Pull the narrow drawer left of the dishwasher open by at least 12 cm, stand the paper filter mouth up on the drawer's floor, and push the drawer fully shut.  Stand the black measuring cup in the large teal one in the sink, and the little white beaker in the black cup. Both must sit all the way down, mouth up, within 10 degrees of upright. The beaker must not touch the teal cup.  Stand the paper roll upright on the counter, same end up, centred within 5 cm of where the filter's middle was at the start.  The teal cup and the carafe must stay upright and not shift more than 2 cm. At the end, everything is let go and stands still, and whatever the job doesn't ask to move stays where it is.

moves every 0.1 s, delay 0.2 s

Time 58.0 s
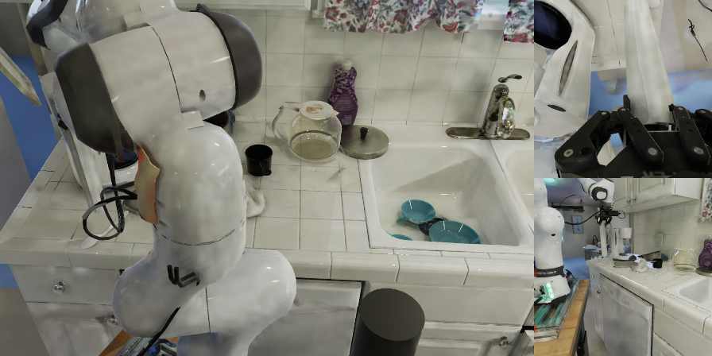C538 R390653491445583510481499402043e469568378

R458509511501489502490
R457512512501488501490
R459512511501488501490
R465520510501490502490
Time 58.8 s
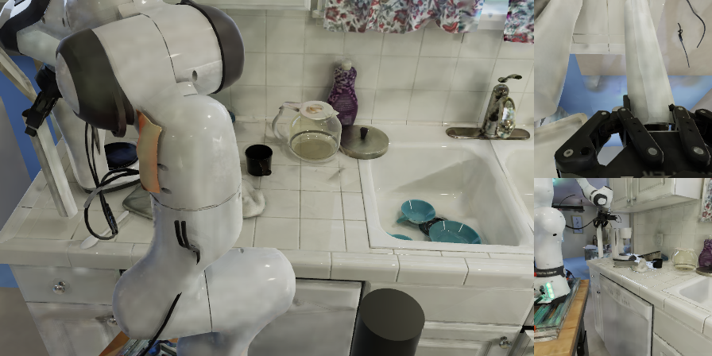C538 R371658492444583500497498400043e464571392

R492515508504498502490
R492514507504499502490
R493513506503499502490
R494513505503499502490
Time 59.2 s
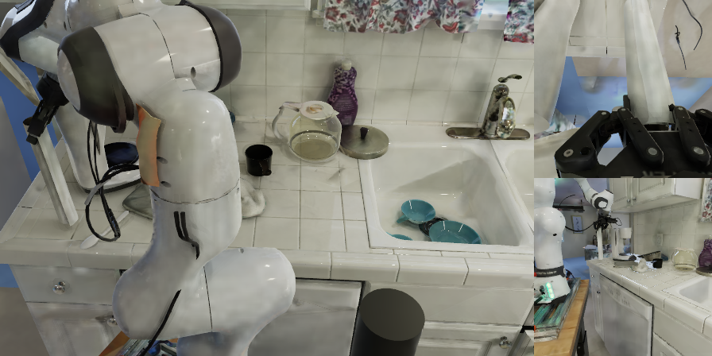C538 R370664492445583497500497400042e463573396

R496514504503499502490
R496515504504499503490
R497515503504499503490
R496512502503500503490
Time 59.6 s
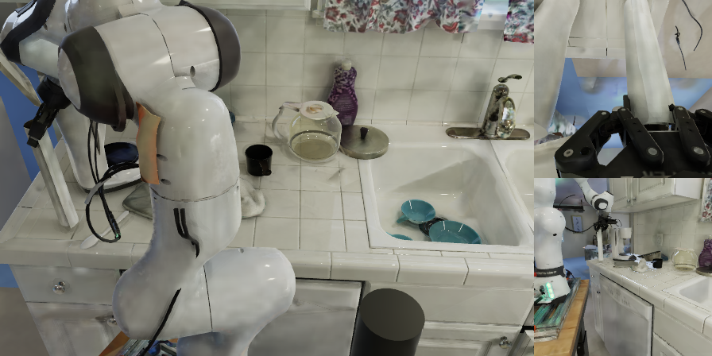C538 R370666493445583497500497400042e463573397

R495509502503500503490
R495506503503500503490
R494505503503500503490
R494505503503500503490
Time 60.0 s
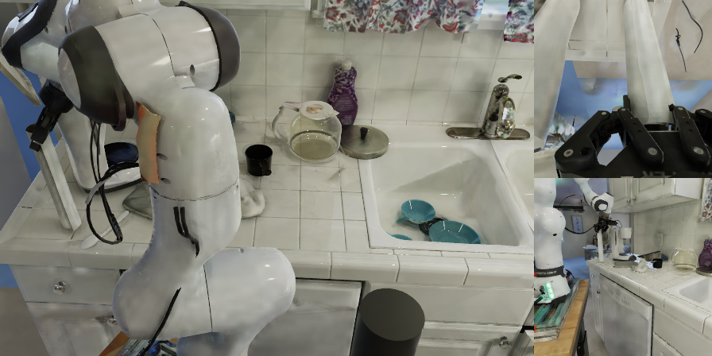C538 R371669493445584497501497400042e463573398

R495505503503500503490
R496505502502500503490
R498504501
R499502501
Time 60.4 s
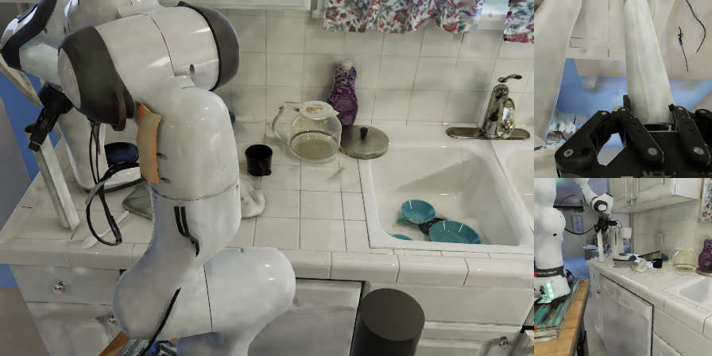C538 R370669493444583499501499400042e462573398

hold
R501498501
R501498501
hold
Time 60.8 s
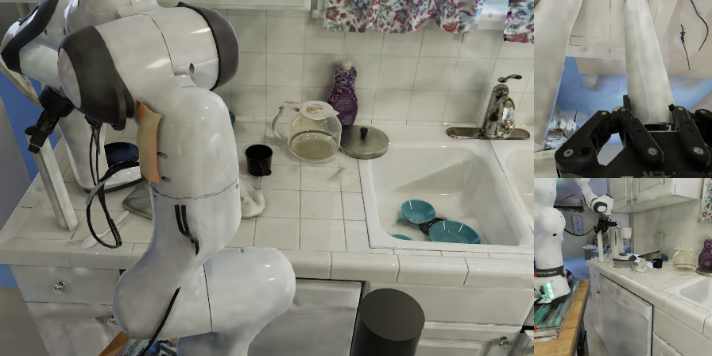C538 R369670493443582500501500400042e462574398

hold
hold
hold
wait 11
R500500499499500500540
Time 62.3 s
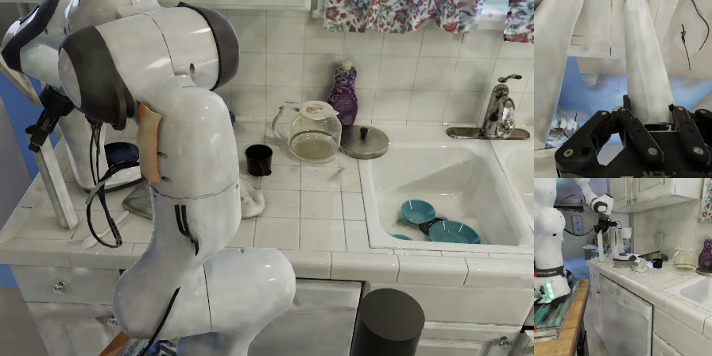C538 R369670494443582500501500400042e462574398

R500500499499500500540
R500500499499500500540
R500500499500500500534
R500500499500500500525
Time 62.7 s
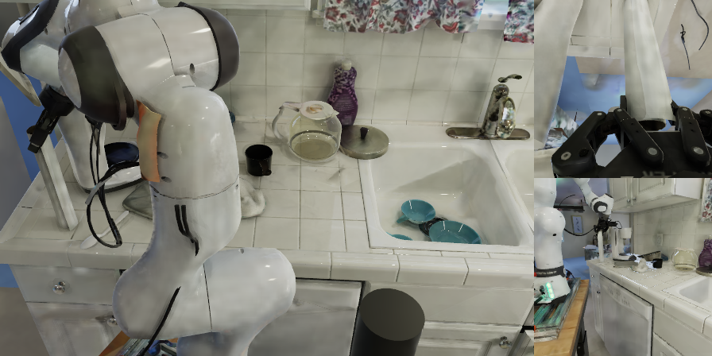C538 R369670494443582500501500400050e462574398

R501500500500500500517
R501500500500500500508
R501500500
R500500499
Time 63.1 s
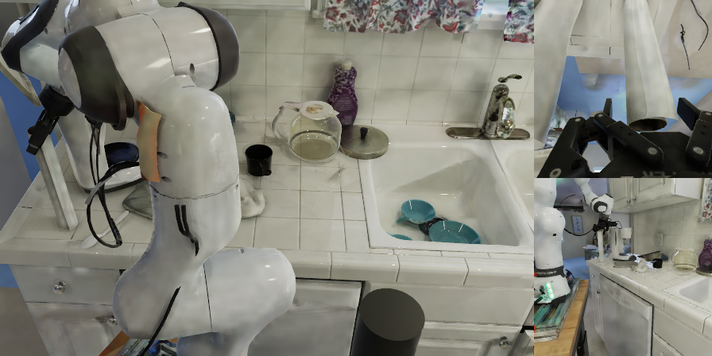C538 R369670493443582500501500400084e462574398

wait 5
R510487500
R520474500
R534472502500502498500
R545475504500503496500
R544485504500503495500
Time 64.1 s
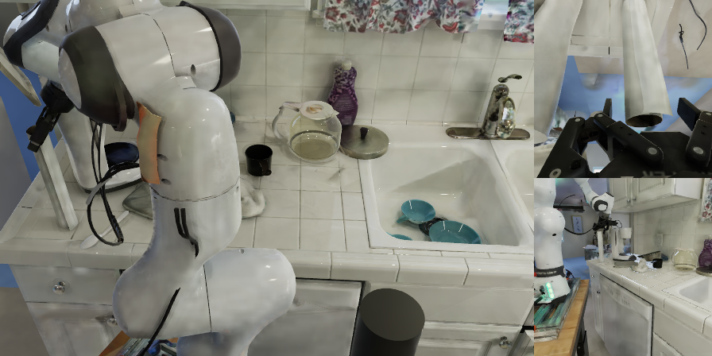C538 R370668493443582499501499400084e463573397

R547499503500504492500
R550511503500505490500
R552517503500505489500
R553521505499506489500
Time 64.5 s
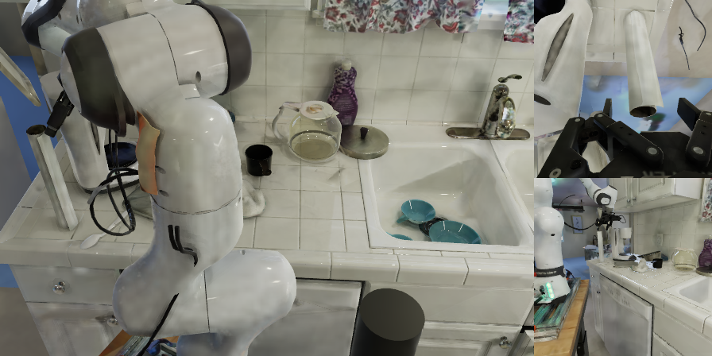C538 R383660495444583501498499400084e466571391

R553522506499507488500
R552523508499507488500
R549525510499507487500
R547527512499508487500
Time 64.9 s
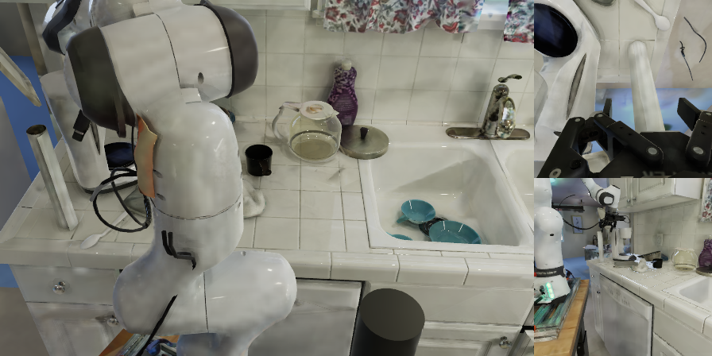C538 R395664497450587502494499400084e468570389

R545528514499508487500
R542531517499508487500
R540534521499508487500
R538537523499508488500
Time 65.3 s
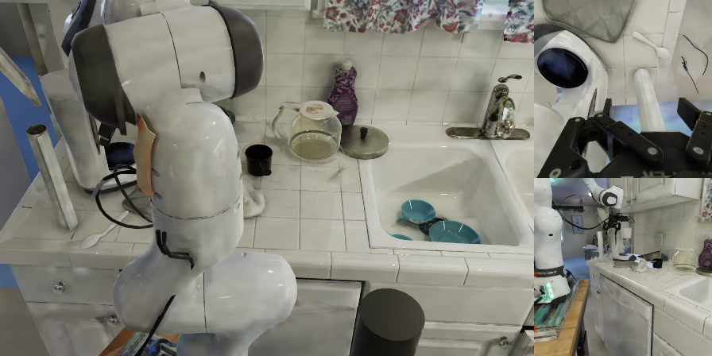C538 R410671499461592503488498401084e469570390

R536539526499508488500
R535539528499508488500
R534538530499507488500
R533536532499507488500
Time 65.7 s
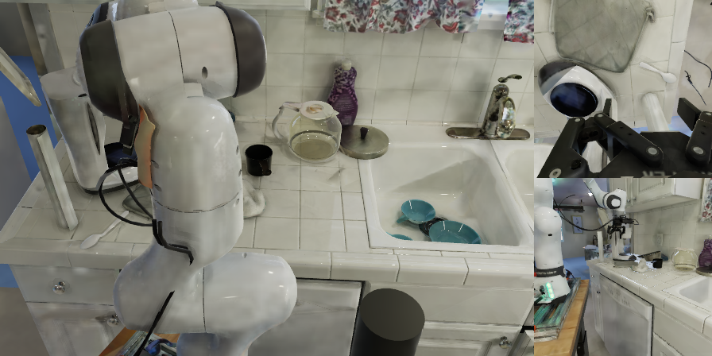C538 R421678502470595502482497402084e470571394

R533536533500507488500
R532536534500507488500
R532537534500507488500
R532537534500507488500
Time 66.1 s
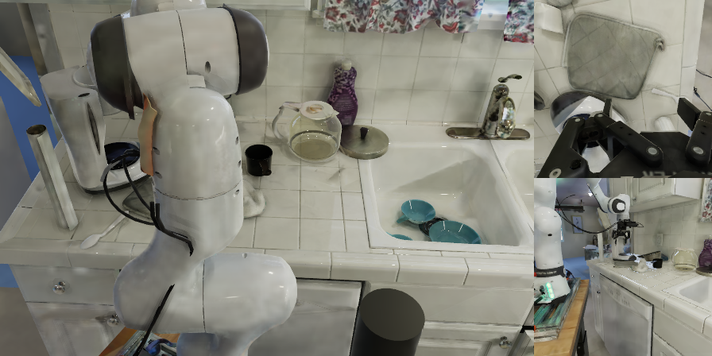C538 R433689507482598500475496403084e471574402

R531537535500507488500
R530537538500507487500
R527536541500507487500
R525536542500507487500
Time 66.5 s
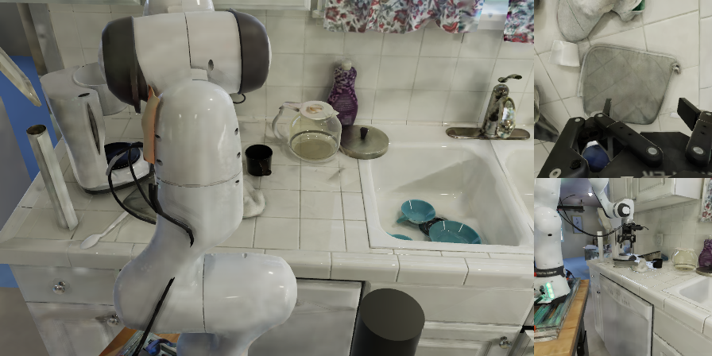C538 R444698513492600499468496405084e471578410

R520533547499507487494
R516531550499507486494
R512527552499507486500
R506522543500505489500
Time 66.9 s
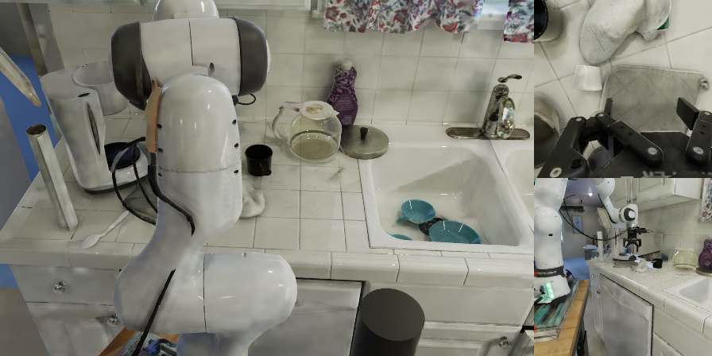C538 R453706522502600498462499408080e471584419

R503519540500505490495
R502516536500504491495
R502514534500504491500
R501513532500503491500
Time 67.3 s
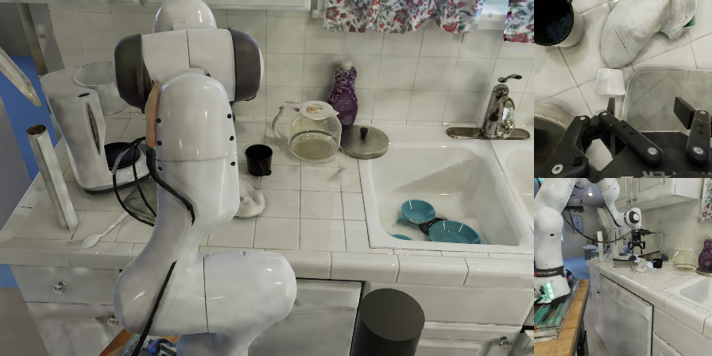C538 R455710531510599496457500410075e469592428

R501513528501502492500
R501513525501502492500
R501512522501502493500
R501511521501502493500
